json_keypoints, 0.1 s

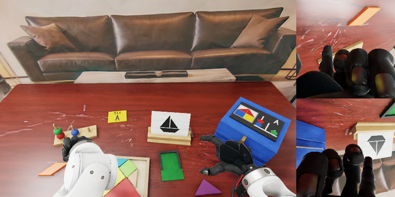R 427 -207 85, 10 66 -74, -96 26 10, 96, tips -93 -91 153, -74 -218 169, -30 -151 102, -14 -149 95, -3 -130 70. L 434 214 61, 0 0 -100, 70 72 0, 52, tips -41 124 204, -20 179 196, -1 133 118, 2 131 100, 14 126 83. Camera 165 -9 616, 73 1 -68, 1 -100 0
{"right": {"points": [415.1, -286.4, 173.9, 482.9, -221.9, 78.9, 371.4, -192.1, 90.3], "thumb": [-92.6, -91.2, 153.3], "index": [-73.8, -217.9, 168.7], "middle": [-30.3, -150.8, 101.7], "ring": [-13.8, -149.2, 95.1], "little": [-2.6, -130.1, 69.5]}, "left": {"points": [434.4, 213.3, 181.1, 459.4, 239.2, 61.2, 409.5, 187.9, 61.1], "thumb": [-40.8, 123.7, 204.4], "index": [-20.3, 179.2, 195.9], "middle": [-0.9, 133.3, 117.9], "ring": [2.2, 131.3, 99.6], "little": [14.3, 125.9, 83.5]}}

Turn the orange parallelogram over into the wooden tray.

{"left": {"points": [433.3, 244.7, 178.2, 459.3, 271.2, 58.2, 407.4, 218.6, 58.1], "thumb": [-40.5, 123.7, 204.4], "index": [-20.2, 179.1, 195.9]}}
